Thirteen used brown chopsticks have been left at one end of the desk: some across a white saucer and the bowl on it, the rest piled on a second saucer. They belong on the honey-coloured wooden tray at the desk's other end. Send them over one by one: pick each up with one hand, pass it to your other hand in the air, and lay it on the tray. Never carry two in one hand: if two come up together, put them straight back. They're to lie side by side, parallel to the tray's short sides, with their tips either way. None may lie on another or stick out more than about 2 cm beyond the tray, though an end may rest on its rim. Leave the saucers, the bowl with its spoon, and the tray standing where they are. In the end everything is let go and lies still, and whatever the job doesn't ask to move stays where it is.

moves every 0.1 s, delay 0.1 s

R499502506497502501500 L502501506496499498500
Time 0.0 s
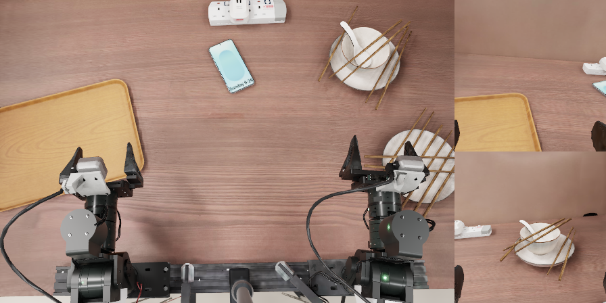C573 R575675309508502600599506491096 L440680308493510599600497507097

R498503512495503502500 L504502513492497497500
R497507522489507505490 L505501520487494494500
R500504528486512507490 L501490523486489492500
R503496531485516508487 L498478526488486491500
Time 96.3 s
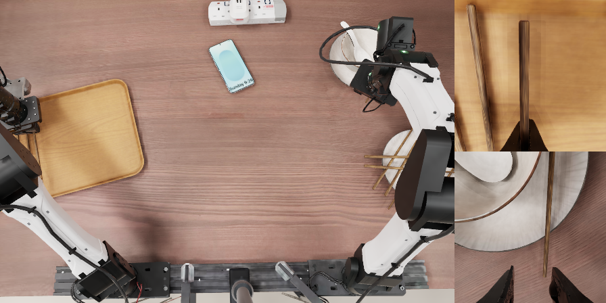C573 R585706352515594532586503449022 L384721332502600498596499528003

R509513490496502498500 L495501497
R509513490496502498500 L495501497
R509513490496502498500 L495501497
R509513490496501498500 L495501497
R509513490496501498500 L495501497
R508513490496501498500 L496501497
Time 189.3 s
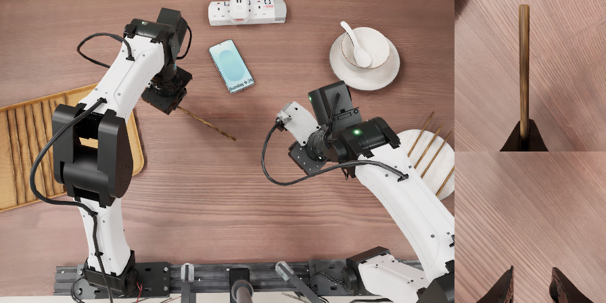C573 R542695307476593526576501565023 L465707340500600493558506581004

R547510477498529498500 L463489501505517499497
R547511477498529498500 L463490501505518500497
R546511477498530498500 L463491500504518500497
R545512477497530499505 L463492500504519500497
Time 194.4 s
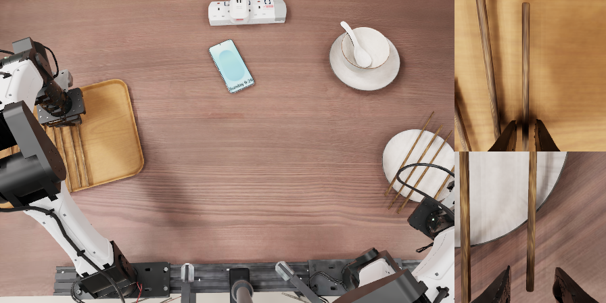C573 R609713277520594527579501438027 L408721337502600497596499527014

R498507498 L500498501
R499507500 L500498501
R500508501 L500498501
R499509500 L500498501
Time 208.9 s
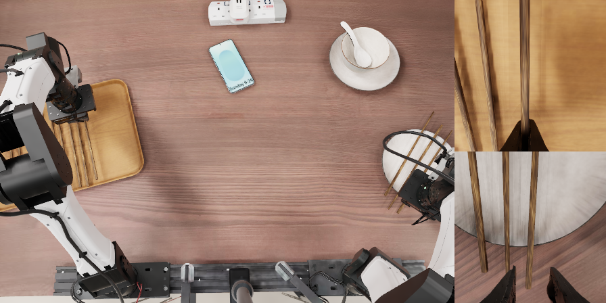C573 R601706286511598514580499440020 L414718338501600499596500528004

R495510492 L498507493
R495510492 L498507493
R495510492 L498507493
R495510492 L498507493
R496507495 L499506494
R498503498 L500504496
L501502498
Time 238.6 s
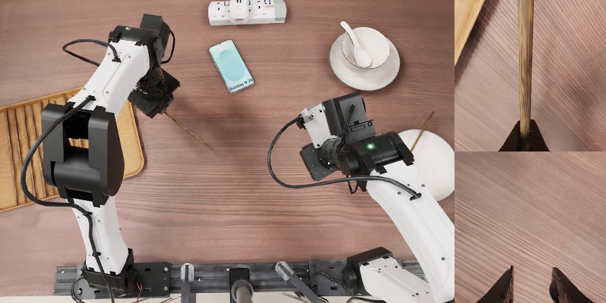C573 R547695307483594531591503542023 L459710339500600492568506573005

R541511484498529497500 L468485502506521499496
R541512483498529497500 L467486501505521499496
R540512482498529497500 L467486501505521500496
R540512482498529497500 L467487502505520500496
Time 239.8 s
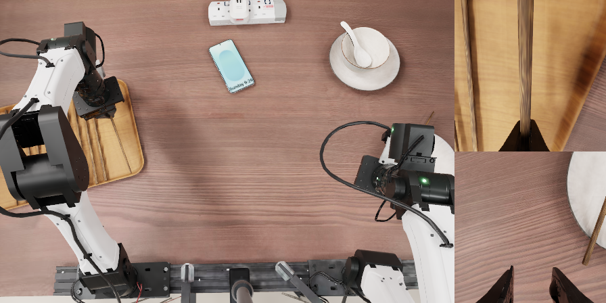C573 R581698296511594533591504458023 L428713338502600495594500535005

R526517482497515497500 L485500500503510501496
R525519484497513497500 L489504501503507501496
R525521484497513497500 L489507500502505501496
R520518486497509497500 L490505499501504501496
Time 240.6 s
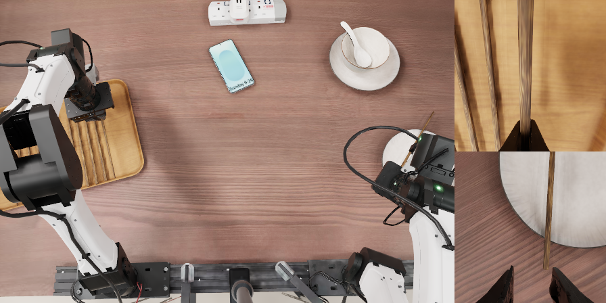C573 R589703294516594531583504444023 L425718338501600497596500528005

R507520490496501498500 L496506499
R506520490496501498500 L496506499
R506519490497500498500 L496506499
R505517489497500498500 L496504499
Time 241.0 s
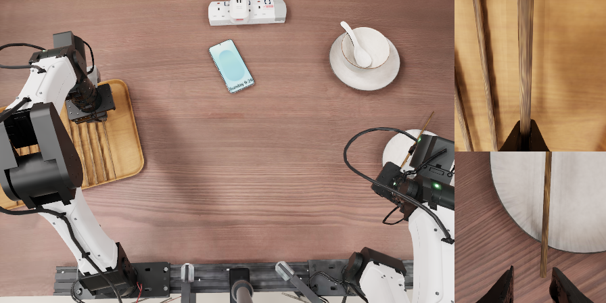C573 R590706294517594530583503444023 L425720338501600497596500528005

R504514489497500498500 L496502499
R504512490497500498500 L496501500
R504511491497501498500 L496500500
R504511490497501498500 L496500500
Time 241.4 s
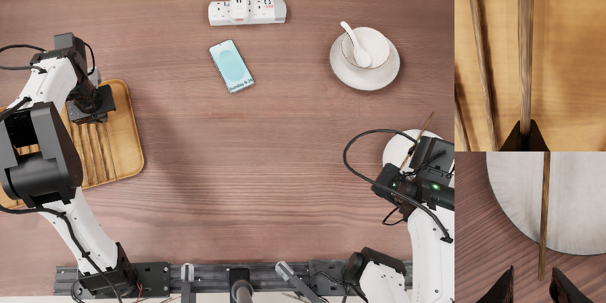C573 R590707294517594530583503444023 L425720338501600497596500528005

R504511490497501498500 L496500500
R504510490497501498500 L496500500
R504510490497501498500 L496500500
R504510490497501498500 L497500500
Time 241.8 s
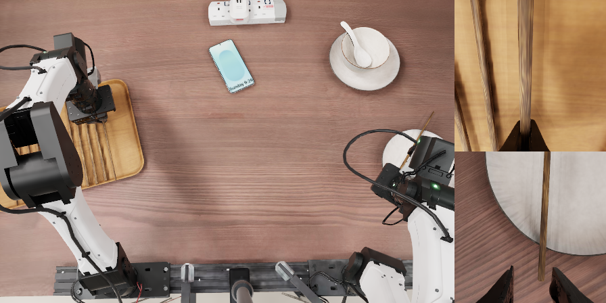C573 R590707294517594530583503444023 L424720338501600497596500528005

R504510490497501498500 L498500500
R504510490497501498500
R504508492
R503504495
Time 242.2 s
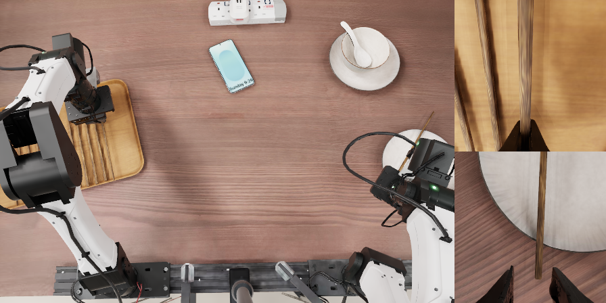C573 R590710292517595527583502444023 L424720338501600497596499527005

R503501498
R502500499
R502500499
R502500499
R502500499
R502500499
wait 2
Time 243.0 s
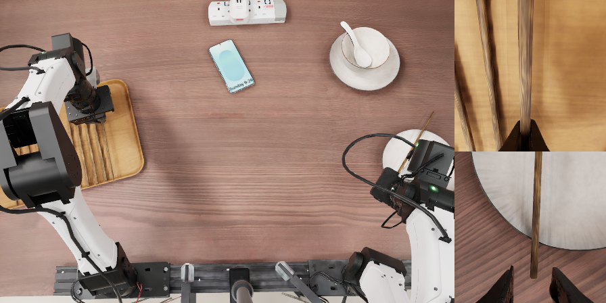C573 R591710292518595527583500444023 L424720338501600497596499527005

hold
hold
hold
hold
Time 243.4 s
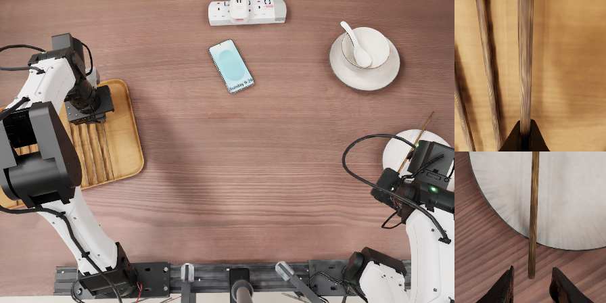C573 R591710292519594527582500443023 L424720338501600497596499527006

R501505501 L500499500500500500514
R501509501 L500499500500500500510
R501513500 L500499500501500500506
R500514499499501501500
R500512499
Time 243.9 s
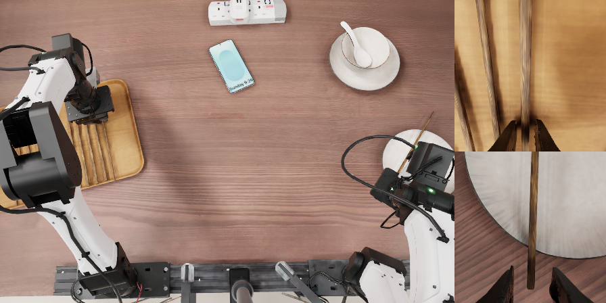C573 R592713292519594529582500443023 L424721338501600497596499527014

R499508499
R499508499
R500509500
R499510499
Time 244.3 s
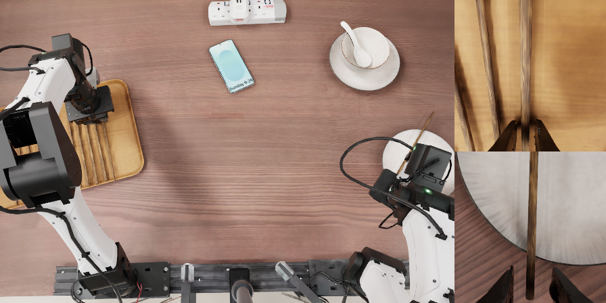C573 R592715293520594529582500443023 L424721338501600498596499527014

R499508499
R499507499
R499505500
R499503500
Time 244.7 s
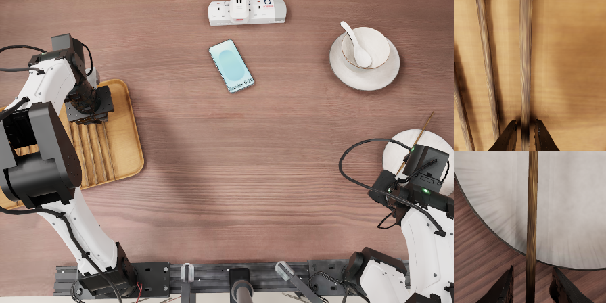C573 R592717292519594528582500443023 L424721338501600498596499527014

R499502500
R499502500
R499502500
R499502500
R499502500
hold
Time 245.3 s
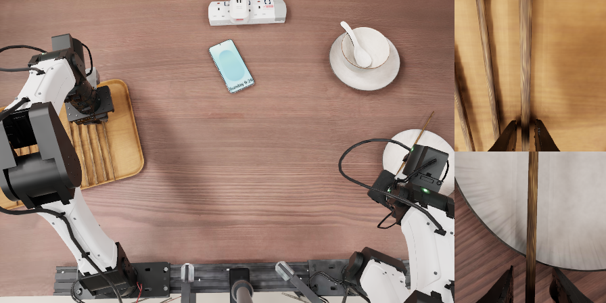C573 R592717292519594528582500443023 L424721338501600498596499527014

hold
hold
hold
R499500500500500500476
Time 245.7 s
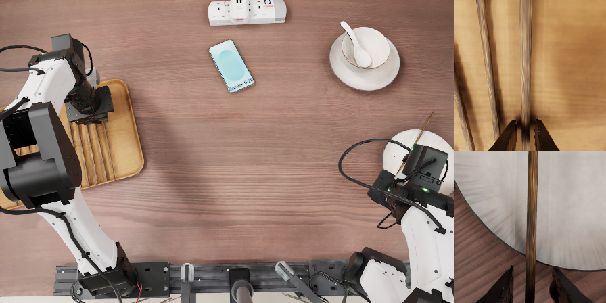C573 R592717292519594527582500443023 L423721338501600498596499527014

R499499500500500500476
R499499500500500500493
R500500500500500500495
R499500500500500500495
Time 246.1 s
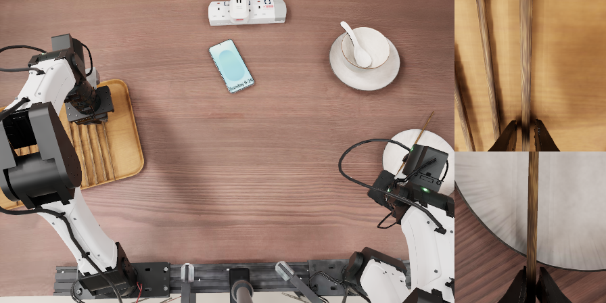C573 R592717292519594527582500443005 L423721338501600498596499527014

R499500500500500500495
R501483507503499499495 L498484507503500501500
R502467513506499498495 L497469514506500502500
R498455517507495497495 L498461516507500502500
R494448521507490497495 L500455521509500502500
R483453521505484498495 L507457520508498502500
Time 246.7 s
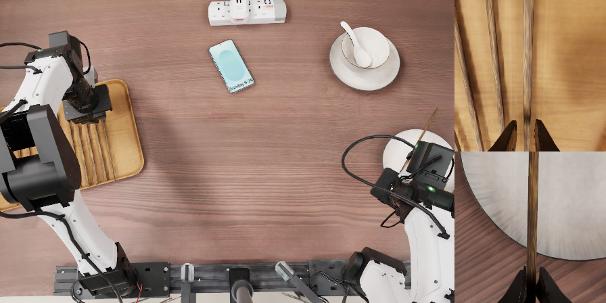C573 R591709293519594529583500444005 L423714338501600498596499527014

R474458521505479498495 L514461517507495502500
R468463521504476498495 L522466516506492502508
R465464521504475498495 L528468516506490502508
R464466521504474498495 L530470517506488502510
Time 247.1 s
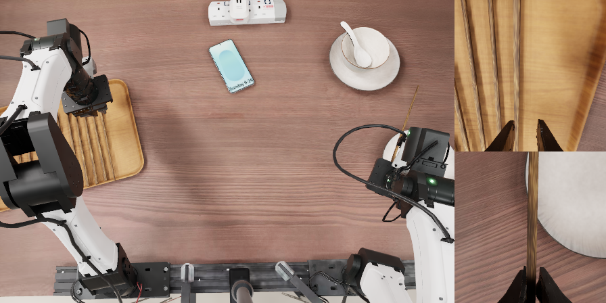C573 R583700298514594533593499464005 L429707339501600498595500531021

R464469520503473499495 L529472516506486501506
R464476517502473499495 L529474514506485501509
R462481516502472500495 L530475513506484501506
R461487514501472500495 L531475512505483501509
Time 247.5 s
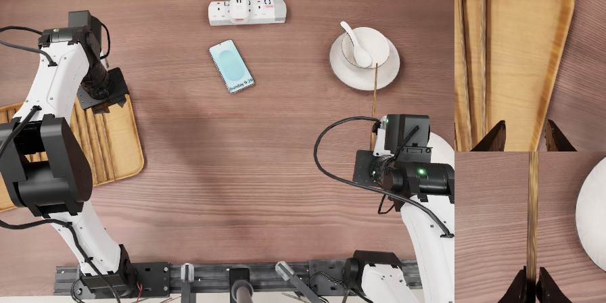C573 R572694303506593536599498490005 L438703339501600498591500541032

R460491514501472500495 L532475512505483501507
R460494514501472500495 L531476512505483501510
R460494516502472501495 L531477512505483501507
R459494517502472501495 L532477511505482501509
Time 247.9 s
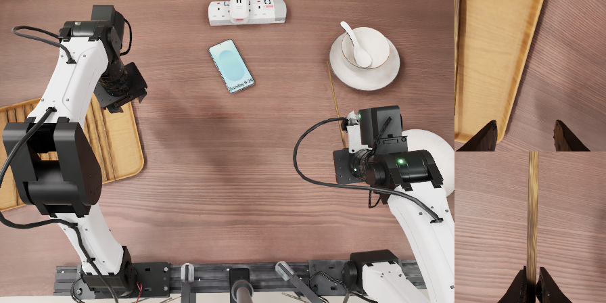C573 R561696305497594533599497517005 L448700339501600497585501553045

R458494517502471502495 L532479511505482501507
R457494517502471502495 L533480510504482501510
R456494516502471502495 L532481510504482501507
R454494516502470503495 L533484510503482501509
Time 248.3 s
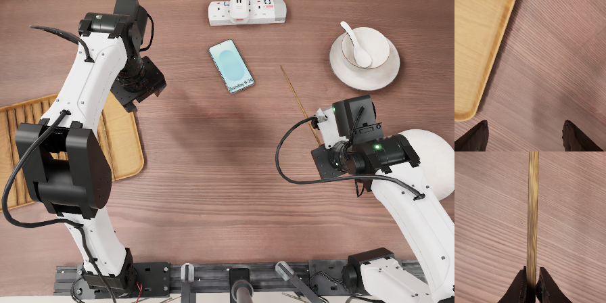C573 R550699308489595528591498542005 L458694339501600498576501565057

R454495516503470503495 L533487509502483501506
R452495517503470503495 L533491508501483501508
R450496516502471503495 L534495508500484501506
R449496516502471503495 L535500506500484501508
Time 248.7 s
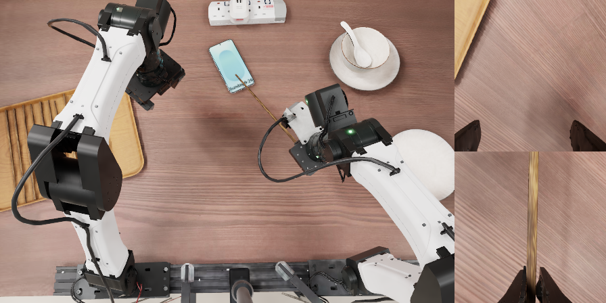C573 R536702313480596522573499568005 L469690339501600498565501576070

R449496516502472504495 L536504506500485501505
R450496515502475504495 L535511502500486501507
R453495514502478504495 L532516501500487501505
R464494510502484504495 L523515501499489501500
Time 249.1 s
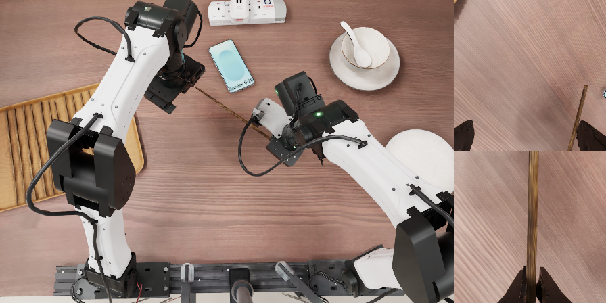C573 R525704316476596516558501581005 L477691338501600499557501582077

R476491507502489504495 L519520500498492501500
R484489505502493504495 L516524499498494501500
R486489505502495504495 L516525497498495501500
R487490504502495504495 L515522496497497502500
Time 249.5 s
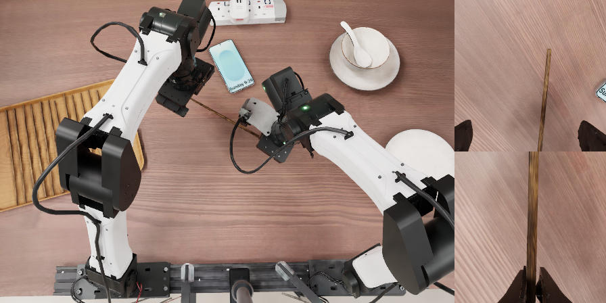C573 R522704317474595515553501585005 L481695337501600499552500586077

R488491503502496503495 L513519497497497501480
R488491503502496503495 L512518499498498501480
R488491503502496503495 L512519498498499501490
R488491503502496503495 L512519497
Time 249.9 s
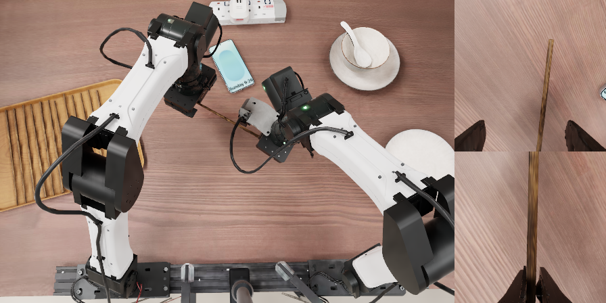C573 R522704317474595515553501585005 L483697337501600499551500586058

R488491503502496503495 L513518497
R488491503502496503495 L512517498
R488491503502496503495 L510515499
R490492503501497503495 L508513499
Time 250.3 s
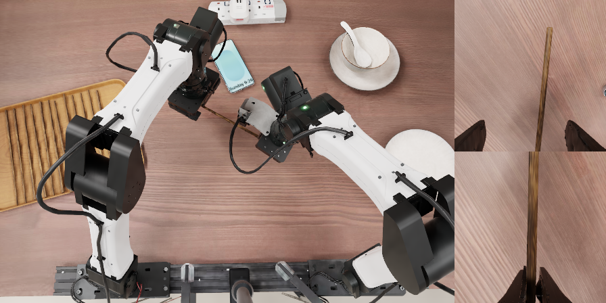C573 R520703318472595516551501586005 L485698336501600499551500586058

R493495502501498502495 L507513499498499502500
R497498500 L507512500
R498500499 L507512500
L507512500
